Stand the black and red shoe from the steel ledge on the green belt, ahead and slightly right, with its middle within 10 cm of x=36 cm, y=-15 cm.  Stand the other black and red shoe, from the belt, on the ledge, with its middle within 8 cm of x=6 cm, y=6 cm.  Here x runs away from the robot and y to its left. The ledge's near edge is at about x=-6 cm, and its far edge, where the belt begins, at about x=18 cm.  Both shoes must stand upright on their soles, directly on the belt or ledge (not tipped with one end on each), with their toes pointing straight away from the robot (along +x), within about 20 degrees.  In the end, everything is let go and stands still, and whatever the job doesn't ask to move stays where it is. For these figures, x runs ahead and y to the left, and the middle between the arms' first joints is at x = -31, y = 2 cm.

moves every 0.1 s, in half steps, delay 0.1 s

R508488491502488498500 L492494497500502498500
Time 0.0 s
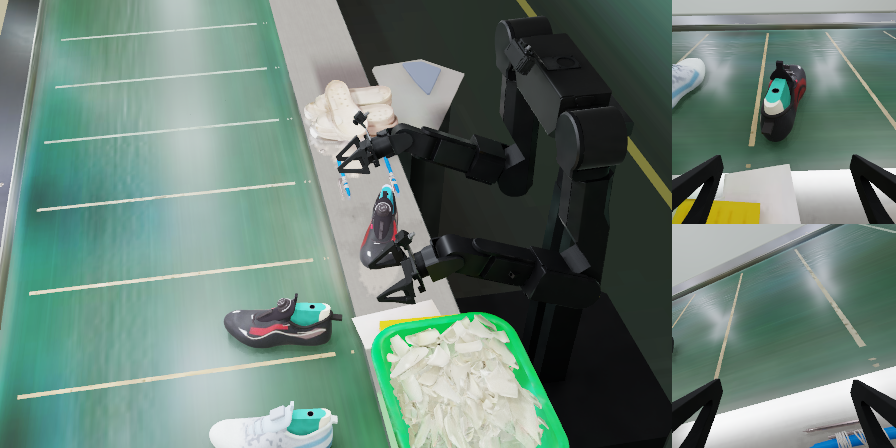C540 R502838710408536484497533594099e618851729 L522837600408536486485500599099e638849607

R514478480507476495500 L485492495501504496500
R518460481512468500500 L471480491500504498500
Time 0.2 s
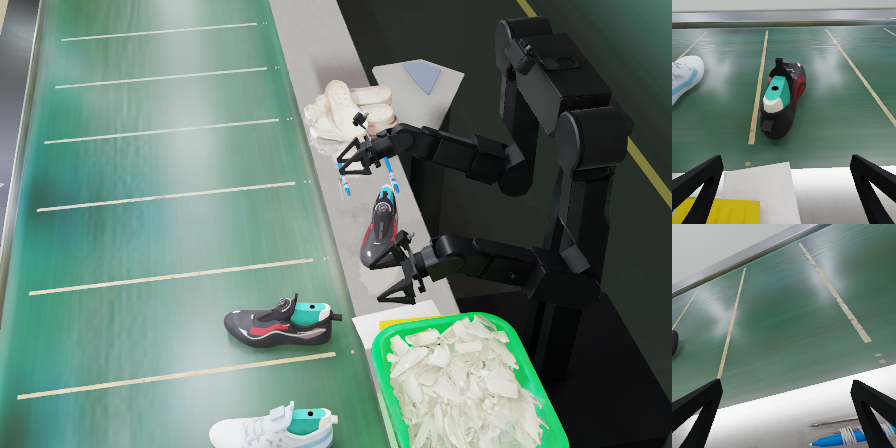C540 R503839709410539480493533594099e617850730 L521837600408538487486500599099e637849607

R520450479514462502500e473488581 L466482486501504496500
R521454475514462502500e467486579 L462490485501506492500
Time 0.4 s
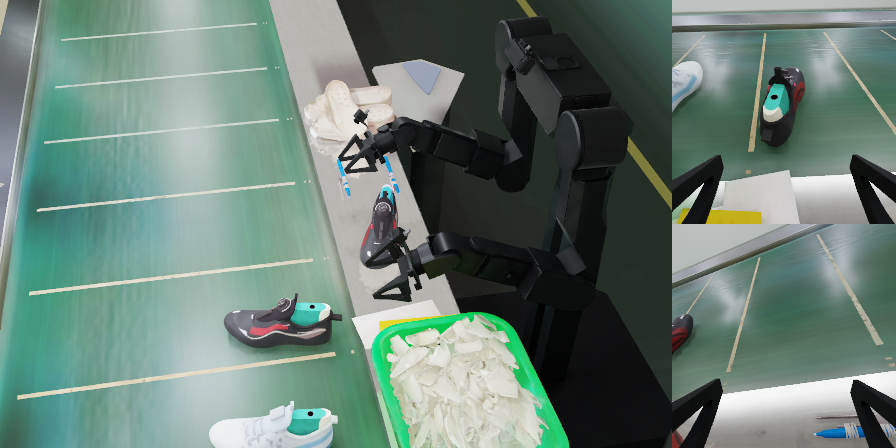C540 R506836706414541470482531593099e616850736 L519834599408538488487500599099e634848605

R519454473513462504500 L459500480500506490500
R522462469513462504500 L455500478500506490500
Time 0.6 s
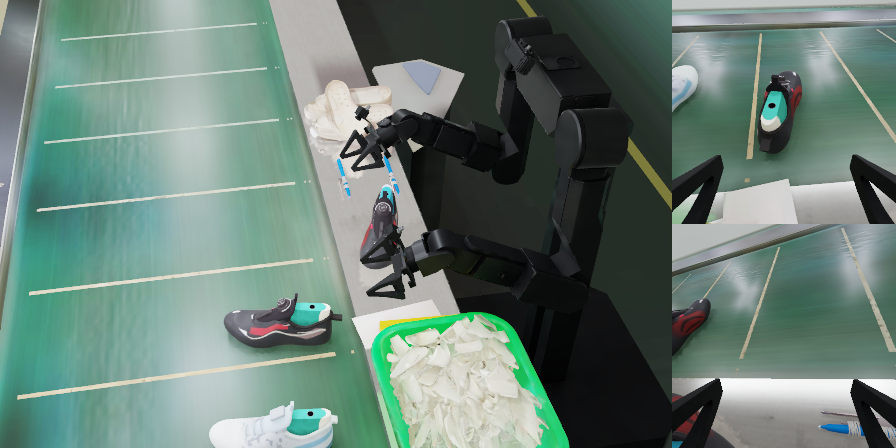C540 R508832704419543460469527591099e614849743 L515832599409540491490500599099e630848602

R521466471513462504500 L455504480502506488500
R523474472514462502500 L453506477502506490500
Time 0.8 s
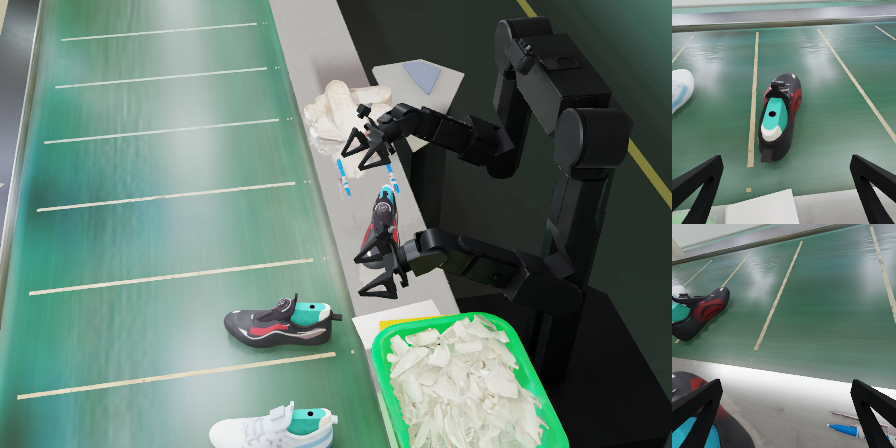C540 R511829700425544450457524587099e611847749 L512831597410542493492500600099e625847599

R521474471513462504500 L453508477500506490500
R524480470513462504500 L453512477500504488500
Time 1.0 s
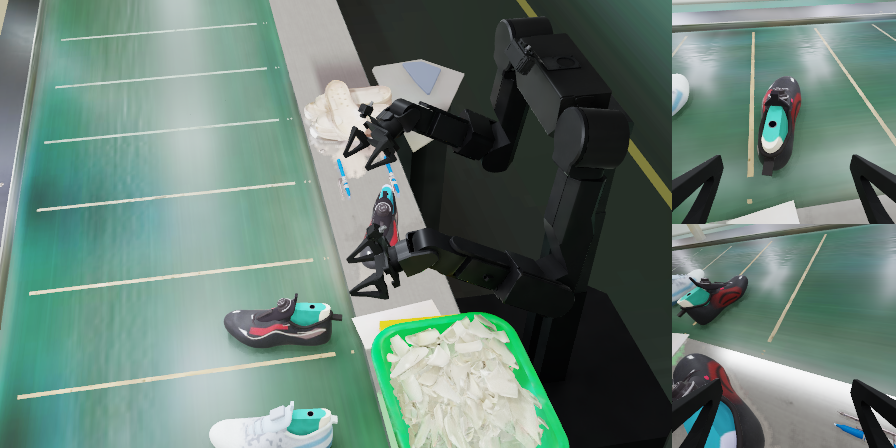C540 R514827697432545442445521581099e608845754 L507830596410544495495501600099e620845596

R523484472515462507500 L453512481502506488500
R524490470513460504500 L453514481502508488500
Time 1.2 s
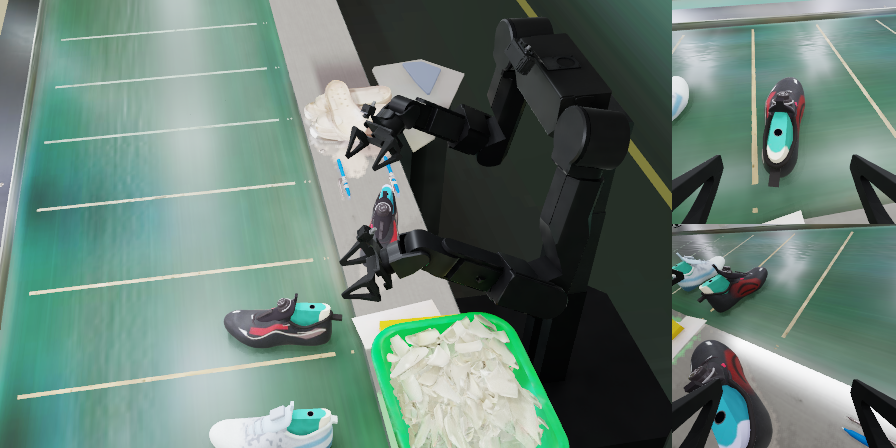C540 R517825693440547435434517573099e604843758 L503829594411546497497501600099e615843594

R521496471513462504500 L453516479500506488500
R521502475513464504500 L455518482500504488500
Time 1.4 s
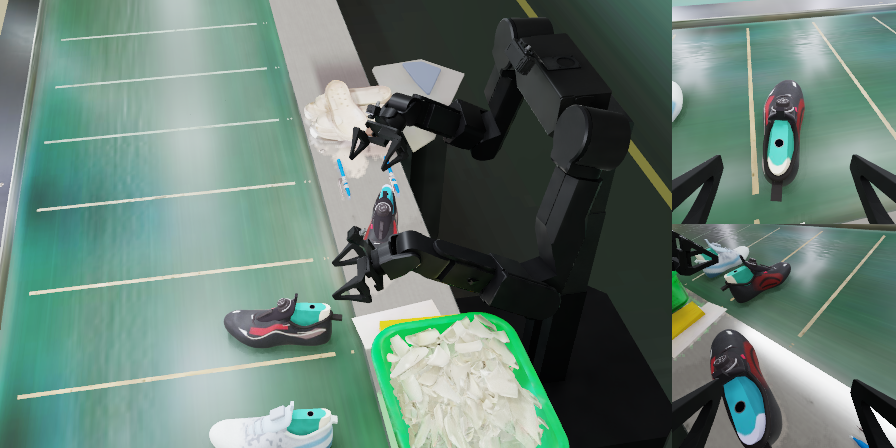C540 R520823689449547428424513563099e600841762 L499829592412548499499501600099e611842592

R521510475514464501500 L458518486500506488500
R518512477516464503500 L462518487502506488500
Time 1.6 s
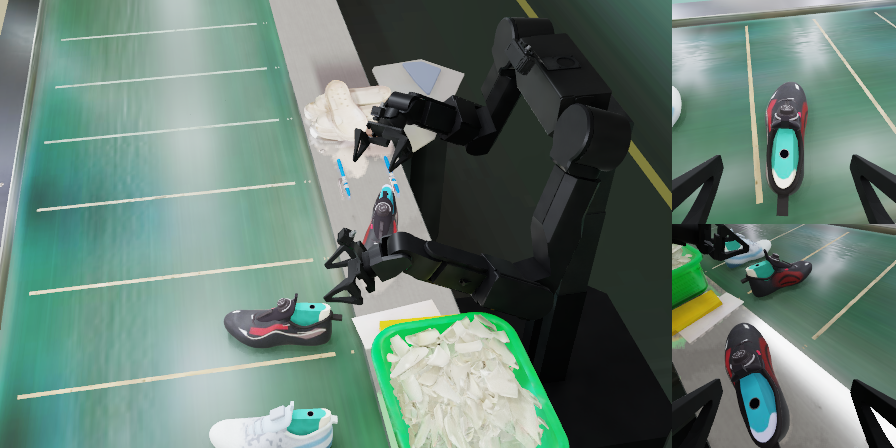C540 R524822686458549423415510552099e596839765 L495829591414550501501501600099e607840590

R514510478513466504500 L468518484502504490500
R508512489510480500500 L477518490501502492500
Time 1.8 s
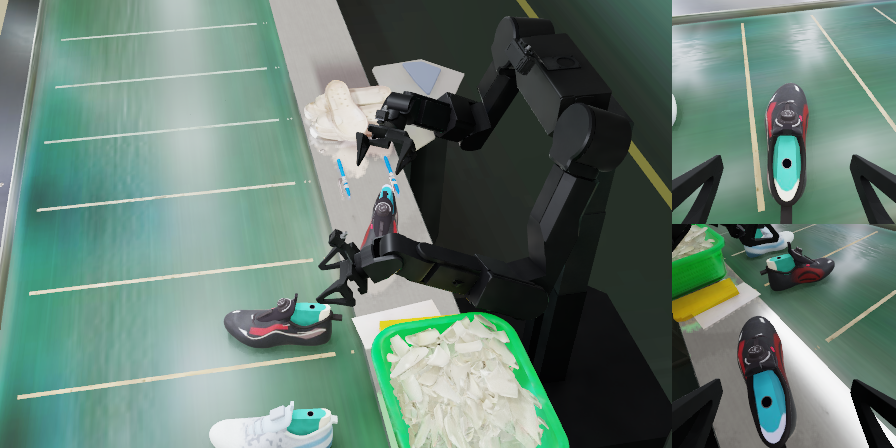C540 R527822683467551420409506541099e592837767 L491829590415552502503501600099e604838588

R505514493508484499500 L483518493501502492500
R510510490508482501500e470476521 L485516495501502494500
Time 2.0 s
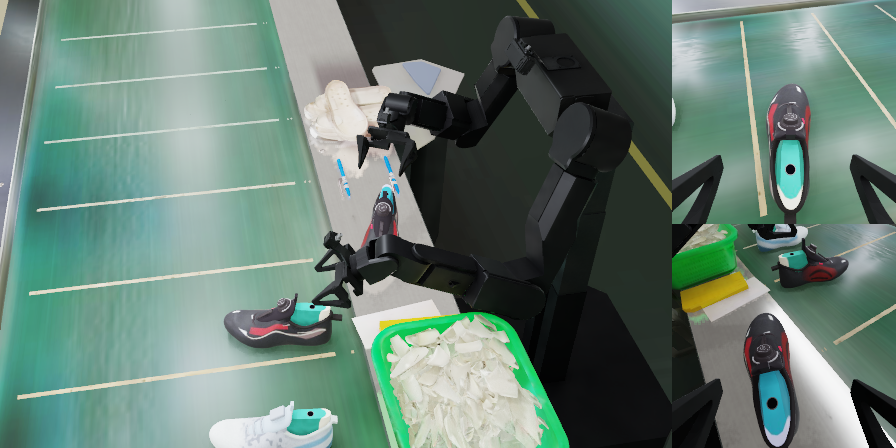C540 R528823681473552419406504535099e589835768 L490830589415553503504501600099e602837587

R503510492508484501500e465472522 L485512493501502494500
R503508496508484501500 L487512494501502494500
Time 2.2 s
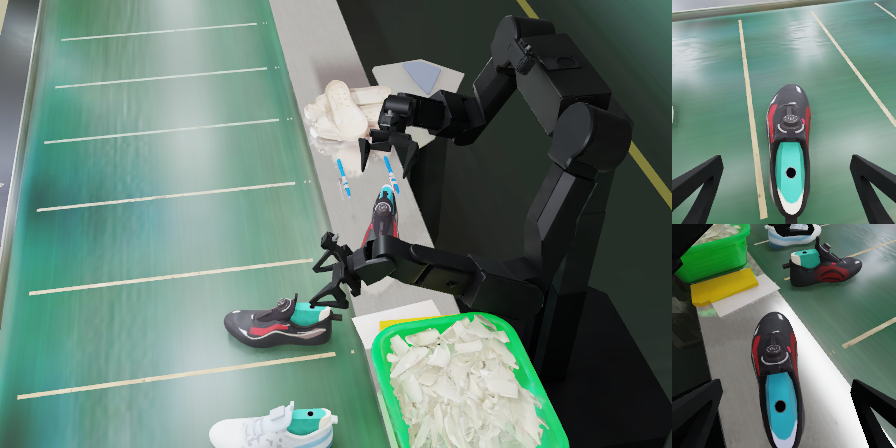C540 R530823679477553418404503528099e587834769 L489830589416554503504501600099e601836587

R498510500506492499500 L489512494
R498510500506492499500 L489512494501502494500
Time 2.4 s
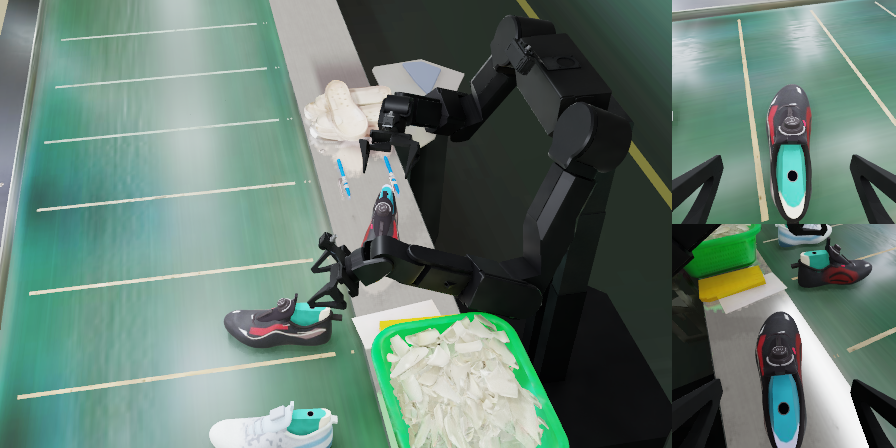C540 R531823678481554418403502524099e585832770 L488830589416554504505501600099e600836587

R502510498506488501500 L487514494501502494500
R501508496506488501500 L483510491501502494500
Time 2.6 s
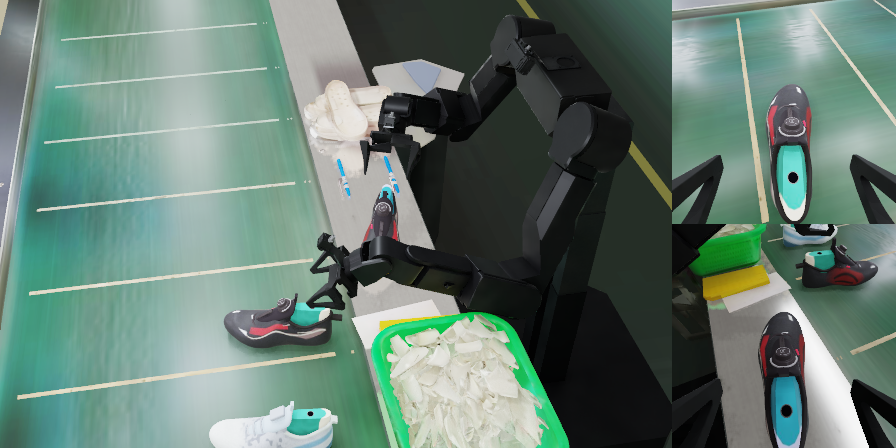C540 R532823677483554418402501520099e584832770 L487830589417555504506501600099e599835586

R498508500506492499500 L489512494501502494500
R495508505506496499500e483482515 L493512495
